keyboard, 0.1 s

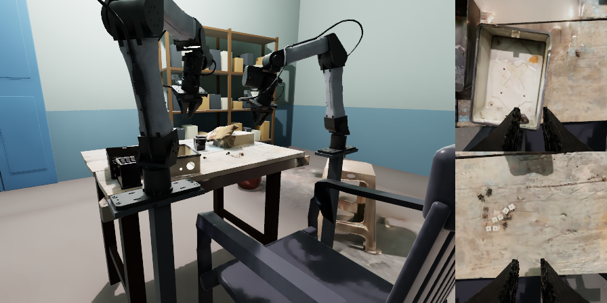R 124 105 964, -19 94 29, 83 0 56, 21. L -138 60 795, -21 93 30, 84 1 54, 22. Camera 245, 0 23 97, 100 0 0

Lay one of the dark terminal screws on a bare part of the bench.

R> a1 f1 s2 x1 L> x1
